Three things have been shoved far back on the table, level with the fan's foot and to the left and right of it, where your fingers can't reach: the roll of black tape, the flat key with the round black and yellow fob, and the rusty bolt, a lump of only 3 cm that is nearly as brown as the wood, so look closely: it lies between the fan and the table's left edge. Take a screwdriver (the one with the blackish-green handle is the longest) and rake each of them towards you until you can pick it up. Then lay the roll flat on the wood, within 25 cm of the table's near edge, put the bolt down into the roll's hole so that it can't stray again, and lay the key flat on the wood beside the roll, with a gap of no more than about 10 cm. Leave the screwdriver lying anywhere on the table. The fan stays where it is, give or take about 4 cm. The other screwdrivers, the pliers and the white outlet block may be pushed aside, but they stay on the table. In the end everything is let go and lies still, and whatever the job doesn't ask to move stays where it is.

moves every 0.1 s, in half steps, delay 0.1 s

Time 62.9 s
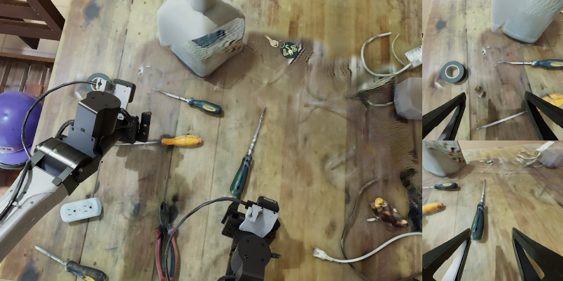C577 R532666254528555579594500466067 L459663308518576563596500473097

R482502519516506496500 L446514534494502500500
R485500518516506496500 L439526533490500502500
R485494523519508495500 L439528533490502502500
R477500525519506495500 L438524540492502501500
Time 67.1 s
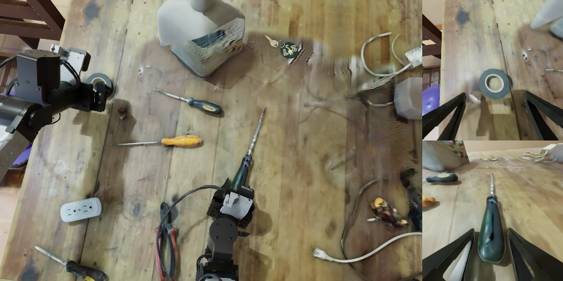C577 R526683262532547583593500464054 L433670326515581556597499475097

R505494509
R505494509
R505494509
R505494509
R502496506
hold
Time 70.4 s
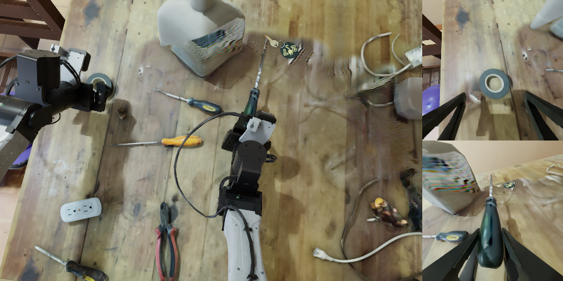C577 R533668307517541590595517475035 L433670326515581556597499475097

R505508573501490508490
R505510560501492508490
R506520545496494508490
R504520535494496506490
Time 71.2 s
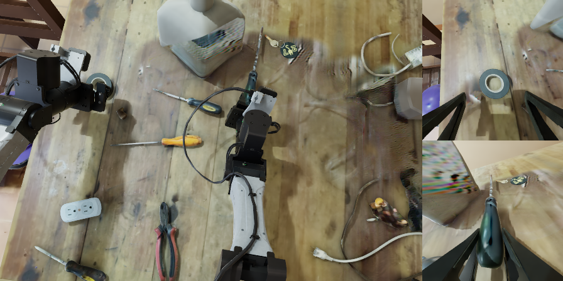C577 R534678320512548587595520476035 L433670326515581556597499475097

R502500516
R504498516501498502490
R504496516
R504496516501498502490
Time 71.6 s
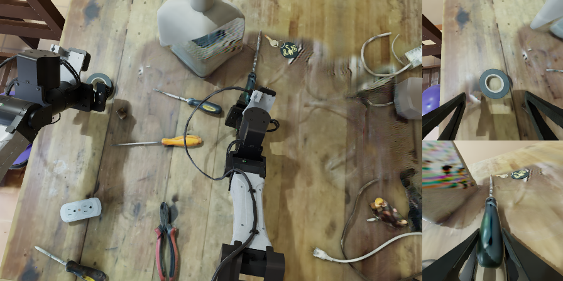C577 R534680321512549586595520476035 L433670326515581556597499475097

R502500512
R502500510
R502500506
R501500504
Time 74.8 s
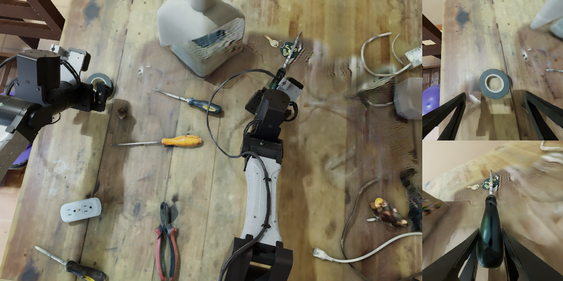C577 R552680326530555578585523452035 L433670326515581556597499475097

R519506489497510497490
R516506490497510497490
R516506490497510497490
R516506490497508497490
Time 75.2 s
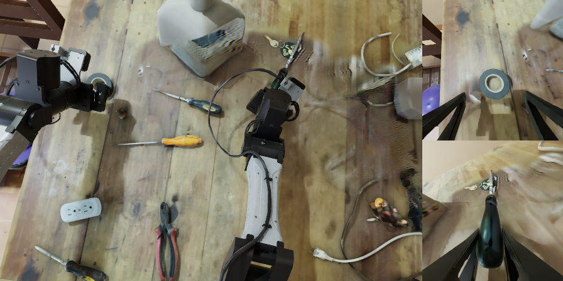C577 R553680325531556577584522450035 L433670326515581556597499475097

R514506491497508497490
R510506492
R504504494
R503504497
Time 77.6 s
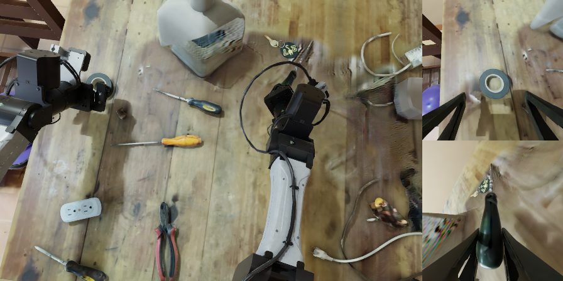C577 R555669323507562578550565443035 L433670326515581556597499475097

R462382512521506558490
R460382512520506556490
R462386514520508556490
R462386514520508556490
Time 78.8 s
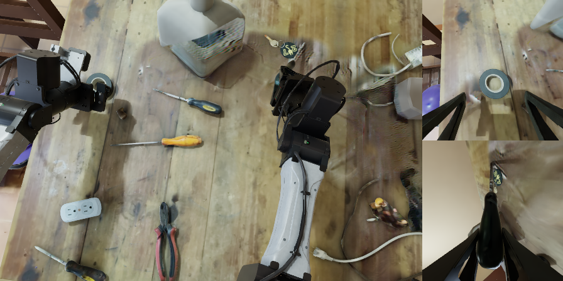C577 R552653327493548587474584452035 L433670326515581556597499475097

R465434508511512547490
R464450507509506537490
R463464505506500528490
R463472503505496519490
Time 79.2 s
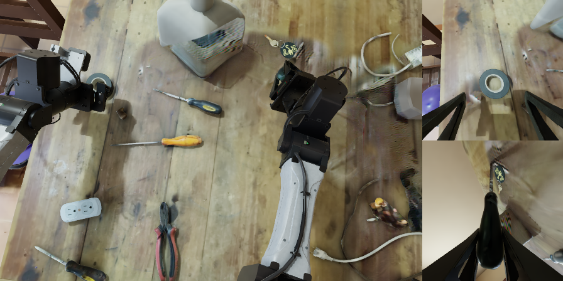C577 R552651329493543590459581458035 L433670326515581556597499475097

R462480501501494515490
R462488501500492511490
R461494499500492511490
R462498501499490509490
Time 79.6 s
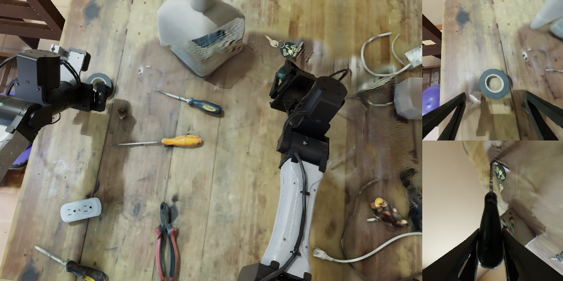C577 R552651329493542591457581460035 L433670326515581556597499475097

R461498499497490510490
R461496499496490508490
R461496499496490508490
R461496499496490508490
R461494499496490508490
R461496499496490508490
R463496498496490508490
R465496498496492508490
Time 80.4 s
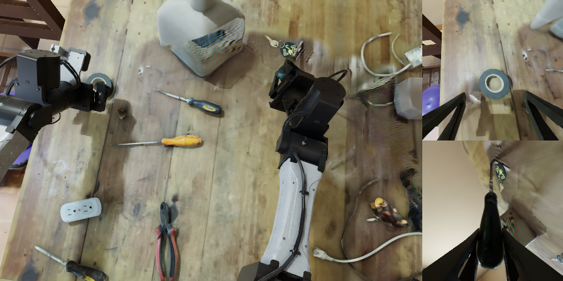C577 R551651329492541591457581460035 L433670326515581556597499475097

R473496497496492508490
R483496495496496506490
R495498493
R502496495
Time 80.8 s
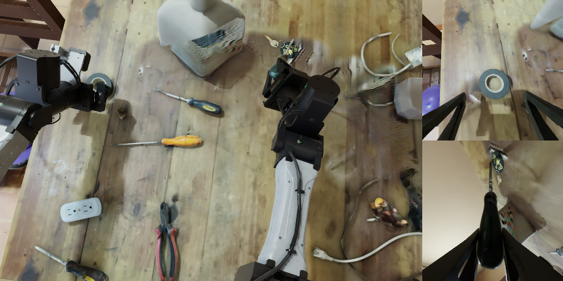C577 R547651330488541590456579458035 L433670326515581556597499475097

R505498496
R506500498
R508500499
R506500500
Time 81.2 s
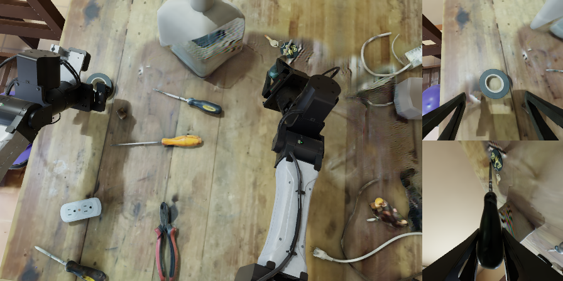C577 R547650329487542590456579457035 L433670326515581556597499475097

R506500500
R506500500
R506500500
R506500500
R506502500
R506500500
R506502500
R506502500
R506500500
R501492502499500503490
R497482503501500508490
R492480507501500508490
R488488509503498508490
R484496510
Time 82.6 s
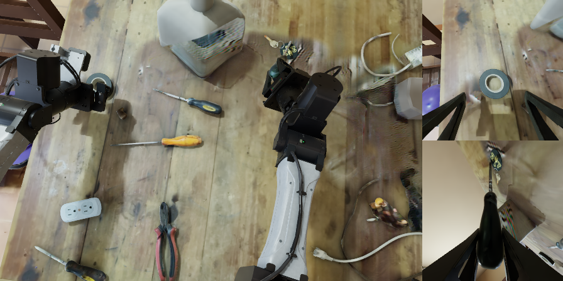C577 R547649329487544589453576456035 L433670326515581556597499475097

R483506512505498502490
R483516512504496501490
R483524512504496501490
R485528505
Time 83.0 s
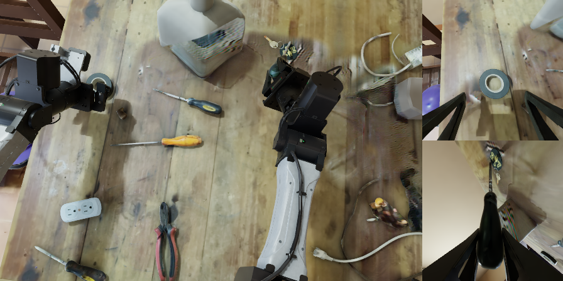C577 R546649329487543589452576456035 L433670326515581556597499475097

R484530497503496501490
R486524484497496503490
R486516473493496505490
R486512461489496506490
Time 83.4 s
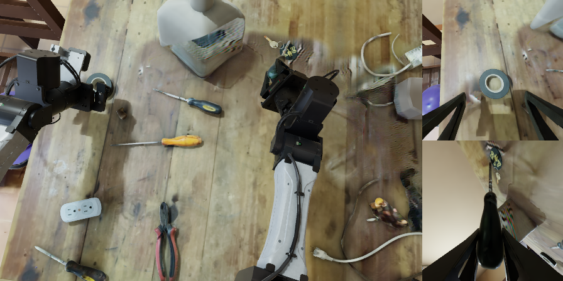C577 R546650328487542590452577457035 L433670326515581556597499475097

R487510452488496509490
R490508448488496509490
R492508454490496508490
R494508460492496507490
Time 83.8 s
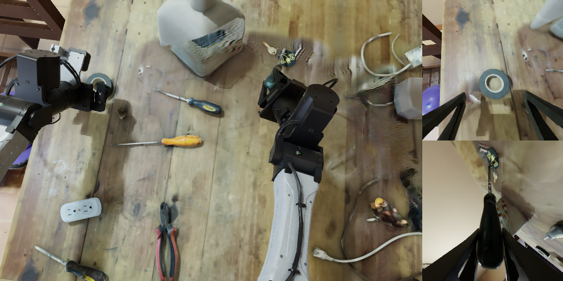C577 R543648320486546588450573453035 L433670326515581556597499475097

R497510474496496506490
R496510478496494506490
R494512479497494503490
R494512477497494503490
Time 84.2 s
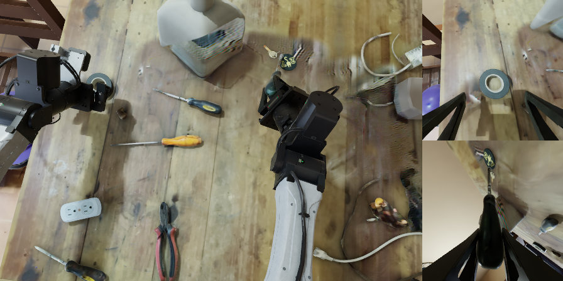C577 R543648317485548587449572452035 L433670326515581556597499475097

R496510476497496503490
R494508479497496503490
R494510479497496503490
R496510484499496503490
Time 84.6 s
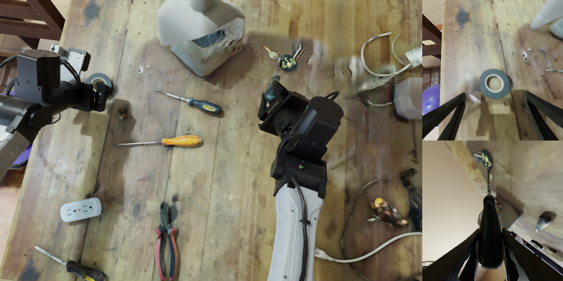C577 R543648314485549586449571451035 L433670326515581556597499475097

R498510490
R500510494
R501514496
R501512496
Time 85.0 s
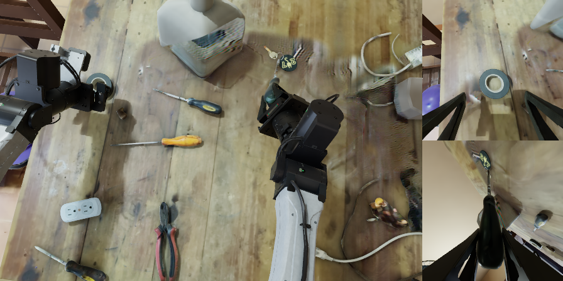C577 R543648312485549586449570451035 L433670326515581556597499475097

R499512496
R497512497
R497510499
R497508499
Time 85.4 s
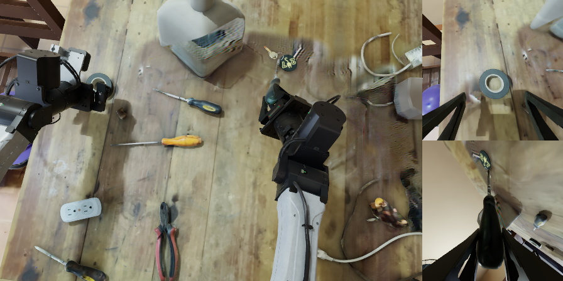C577 R543648312484548586449570451035 L433670326515581556597499475097

R498508501
R498508501
R498506501
R500506500
R498506501
R500506500
R500506500
R500506500
R500506500
R500506500
R500506500
R500506500
R500506500
R500506500
R500504500
R500506500
R500504500
R500482500
R500460500
R503446503497498499490
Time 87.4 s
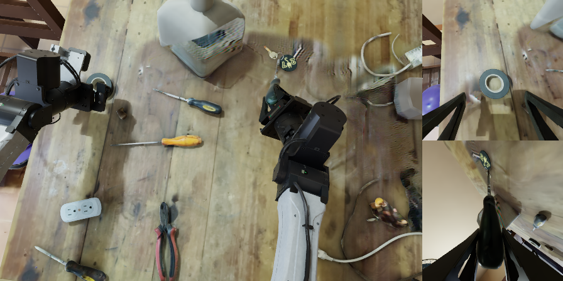C577 R543648312483549586449570450035 L433670326515581556597499475097

R506436504499498496490
R513446512501494491490
R518454521507492485490
R525464527510488480490
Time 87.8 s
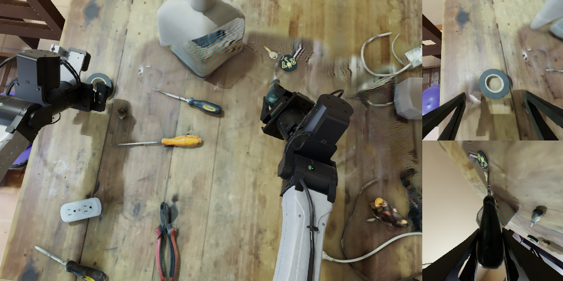C577 R543645312481554582450566444035 L433670326515581556597499475097

R529468528513488476490
R528468524513492478490
R526470520511492479490
R526470520511494479490
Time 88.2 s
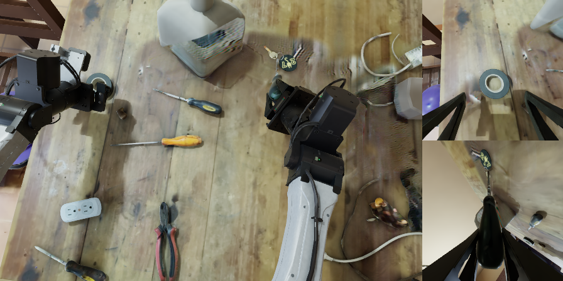C577 R545646314479555581456568442035 L433670326515581556597499475097

R530470523511494479490
R530472523511496479490
R532472523511496479490
R531474521511496479490
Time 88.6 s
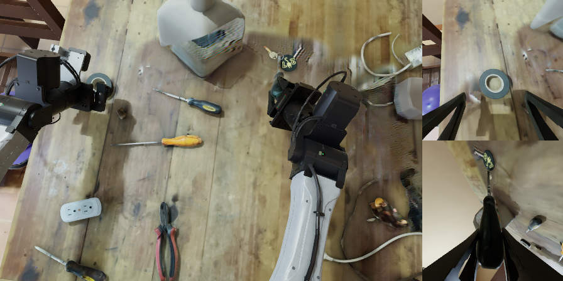C577 R546647316478556580462570440035 L433670326515581556597499475097

R530472517512498481490
R526470512511500483490
R523468511512502487490
R523468511510504488490
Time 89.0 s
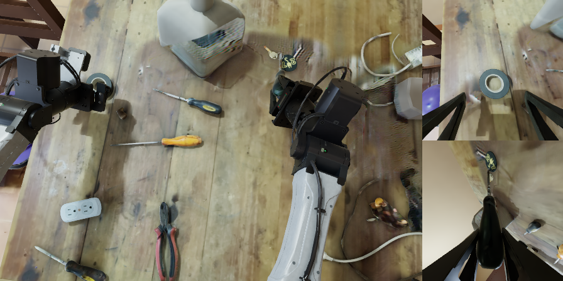C577 R547647317478557579466572439035 L433670326515581556597499475097

R523468511511504490490
R523468511511504490490
R521468511511504490490
R519468510512504491490
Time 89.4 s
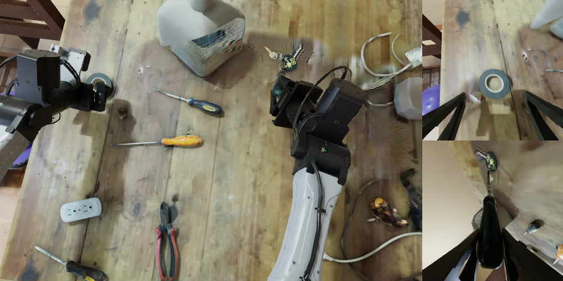C577 R547647317479557579467572439035 L433670326515581556597499475097

R515466512512502491490
R507468512511500494490
R502468512511498494490
R497472510509498497490
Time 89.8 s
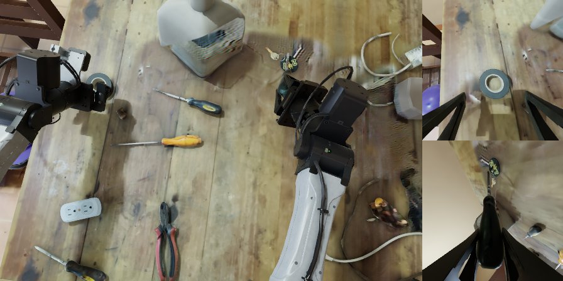C577 R550646317482556581467574441035 L433670326515581556597499475097

R494482506508498497490
R493484505506498498490
R495486504
R496490499
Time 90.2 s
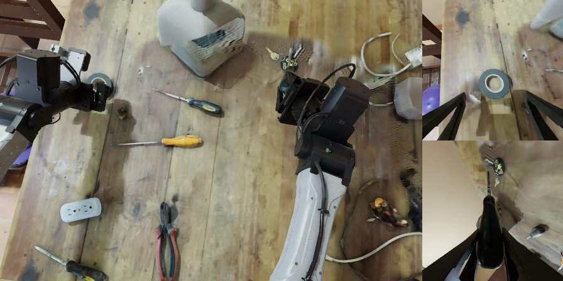C577 R550645318483555582468575442035 L433670326515581556597499475097

R496490499
R497492499
R497492499
R497492499
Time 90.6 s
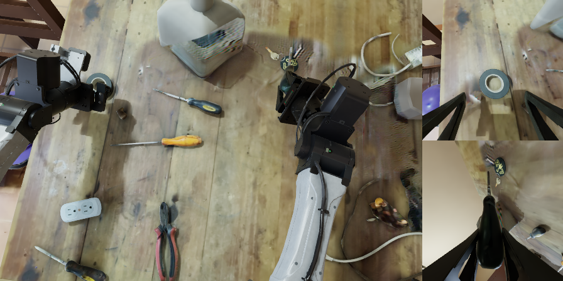C577 R550645318483555582468576443035 L433670326515581556597499475097

R497492497
R499494498
R499494498
R497488499
R497488499
R501498497
R503508497500500500490
R505516496
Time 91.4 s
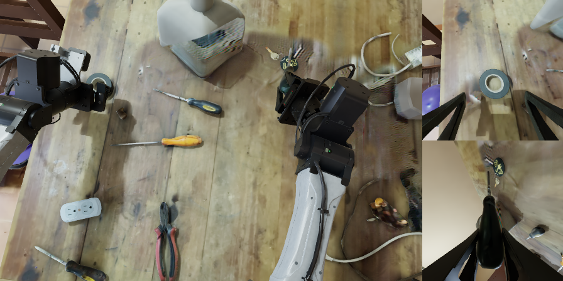C577 R550646318483555581468575442035 L433670326515581556597499475097

R504520499499502498490
R502518499
R503516501
R502518495498502501490
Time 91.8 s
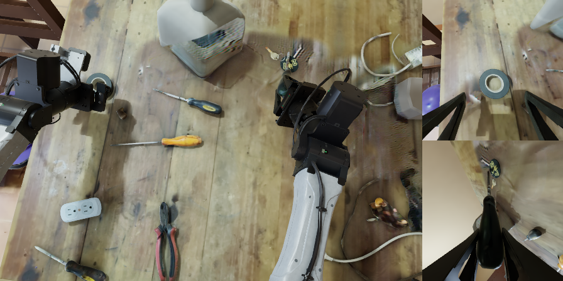C577 R550649318483555581469575442035 L433670326515581556597499475097

R501522491
R497520480494502502490
R492518471491502503490
R488516462488502507490
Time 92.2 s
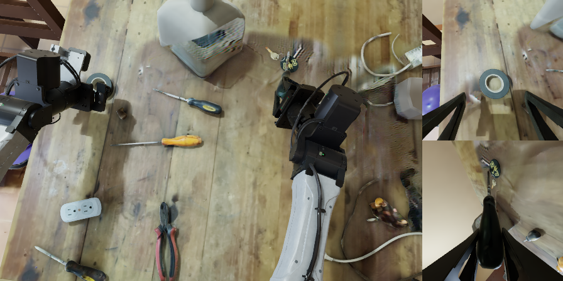C577 R549650316483555582470576443035 L433670326515581556597499475097

R488514455486502507490
R485514448486502507490
R483516442486504507490
R482518438486504507490
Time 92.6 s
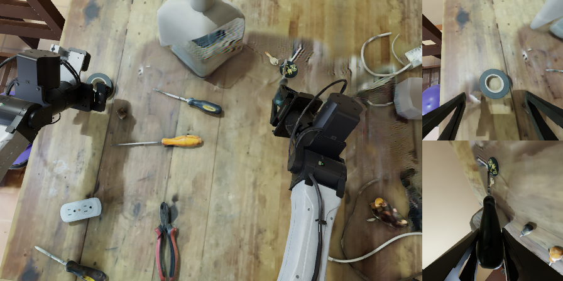C577 R547648310482557580469574440035 L433670326515581556597499475097

R482520438488504507490
R484524438489504506490
R484526438491504505490
R484526438491504505490
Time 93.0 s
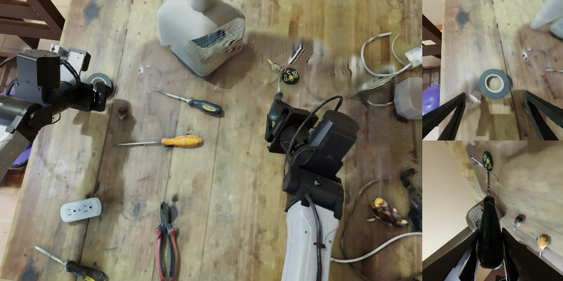C577 R543648300481558579469573439035 L433670326515581556597499475097

R485526440491504505490
R485526440491504505490
R486526439491504505490
R486526439492504507490
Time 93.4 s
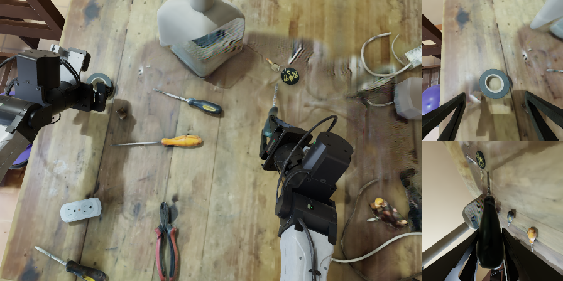C577 R540648291481558579469573439035 L433670326515581556597499475097

R486524439492504507490
R486518443492504507490
R485510446492504507490
R488488462492504507490
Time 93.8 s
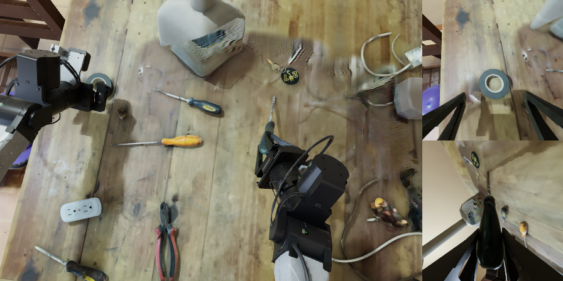C577 R537647282482559579469572438035 L433670326515581556597499475097

R494466472494504506490
R499442485494504506490
R501424491494504506490
R503440497495504504490
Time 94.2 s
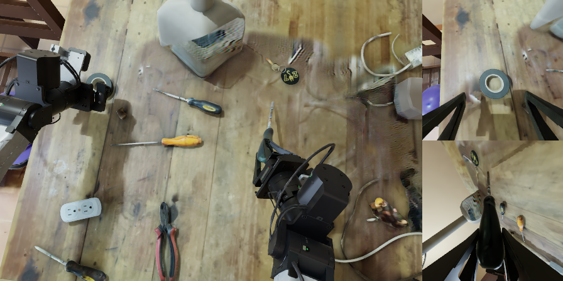C577 R536640280482559578469572438035 L433670326515581556597499475097

R502468495495504504490
R501504491492504507490
R502518493488504509490
R503516497490504508490
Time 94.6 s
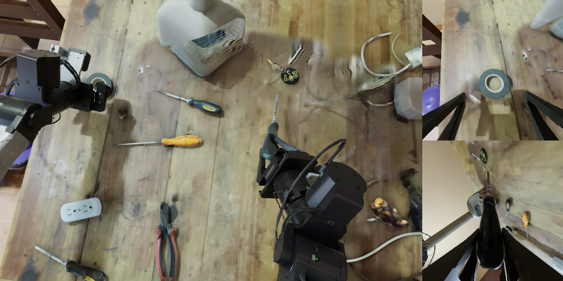C577 R536634279482559579469573439035 L433670326515581556597499475097

R504514499492504507490
R505510502495504504490
R506508504
R506510504
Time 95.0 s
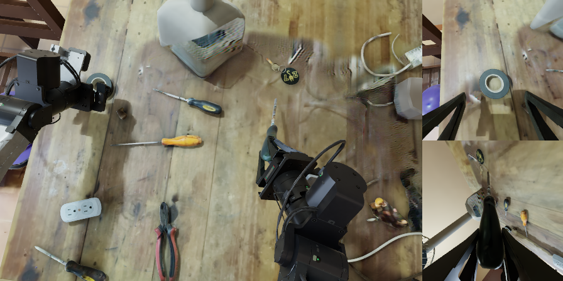C577 R536634279482559578467571438035 L433670326515581556597499475097

R505512502
R505514502
R503510501
R501506502
